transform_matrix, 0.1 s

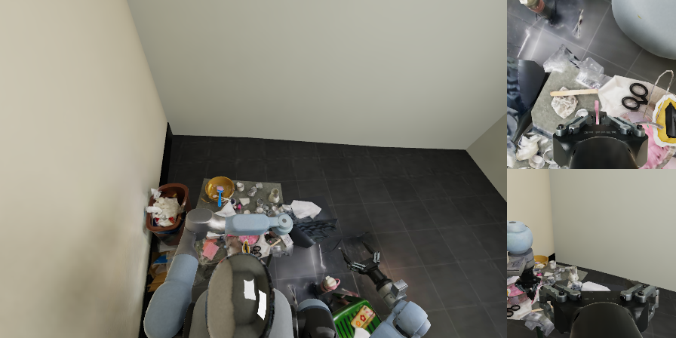R 304 -454 302, 90 35 -25, 37 -93 4, 103. L 423 -125 45, 16 10 -98, -53 85 0, 6. Camera -55 -10 1253, 62 -1 -78, 2 -100 3
right matrix: 0.219 0.375 0.901 0.304 0.129 -0.926 0.354 -0.454 0.967 0.039 -0.252 0.302; gripper: 0.103
left matrix: -0.832 -0.533 0.156 0.423 -0.523 0.846 0.103 -0.125 -0.187 0.005 -0.982 0.045; gripper: 0.006

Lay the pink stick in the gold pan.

left matrix: -0.834 -0.530 0.153 0.421 -0.520 0.848 0.101 -0.127 -0.183 0.005 -0.983 0.046; gripper: 0.000
